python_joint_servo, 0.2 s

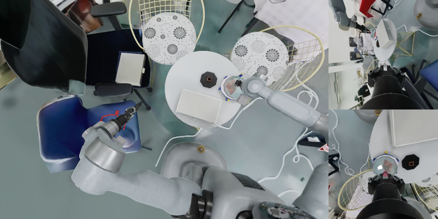R joints 30 70 -75 83 -22 5 -73, 578 -51 107, 33 -10 -94, 29 96 -1, 24. L joints 84 42 31 -105 12 -22 -64, 330 481 199, 70 -41 -58, -50 29 -82, 15. Camera 221 327 1141, 12 2 -99, 20 -98 0
right.servo_j([0.524, 1.220, -1.302, 1.451, -0.382, 0.079, -1.271])
right.gripper.move(0.024)
left.servo_j([1.462, 0.741, 0.542, -1.832, 0.213, -0.380, -1.117])
left.gripper.move(0.015)

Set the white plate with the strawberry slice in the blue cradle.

right.servo_j([0.551, 1.234, -1.358, 1.446, -0.354, 0.060, -1.233])
right.gripper.move(0.000)
left.servo_j([1.459, 0.740, 0.543, -1.829, 0.210, -0.383, -1.120])
left.gripper.move(0.017)
